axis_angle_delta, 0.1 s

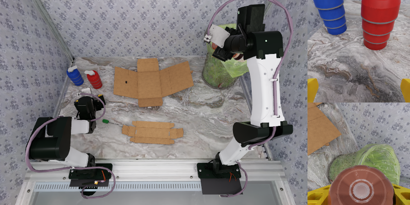R 415 -265 400, 75 8 -66, 62 -42 66, 52. L 369 357 69, 86 29 -42, 30 -95 -4, 93. Camera -112 -1 853, 50 0 -87, 0 -100 -1

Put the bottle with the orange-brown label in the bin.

right position: 3.2 -0.7 2.1; rotation: 0.67 -0.52 0.52 8.0; gripper: 2.8
left position: 0.0 0.0 0.0; rotation: 0.19 -0.97 0.11 0.1
